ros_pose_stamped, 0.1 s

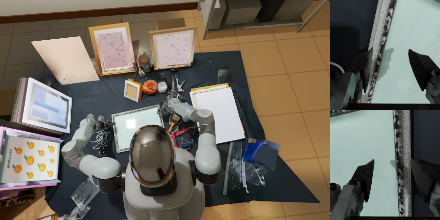R 498 -7 46, 8 42 -91, 4 -91 -42, 46. L 422 406 50, 18 -38 -91, 36 -83 42, 46. Camera -5 -39 1605, 32 -1 -95, -8 -100 -2
right_pose: {position: {x: 0.4977, y: -0.0072, z: 0.0461}, orientation: {x: -0.976, y: -0.011, z: -0.043, w: 0.214}}
right_gripper: {position: 0.0462}
left_pose: {position: {x: 0.4220, y: 0.4063, z: 0.0495}, orientation: {x: 0.956, y: 0.199, z: 0.049, w: 0.212}}
left_gripper: {position: 0.0457}

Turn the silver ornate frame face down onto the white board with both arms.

right_pose: {position: {x: 0.4983, y: -0.0095, z: 0.0456}, orientation: {x: -0.977, y: -0.017, z: -0.044, w: 0.209}}
right_gripper: {position: 0.0455}
left_pose: {position: {x: 0.4211, y: 0.4100, z: 0.0457}, orientation: {x: 0.957, y: 0.198, z: 0.046, w: 0.209}}
left_gripper: {position: 0.0452}
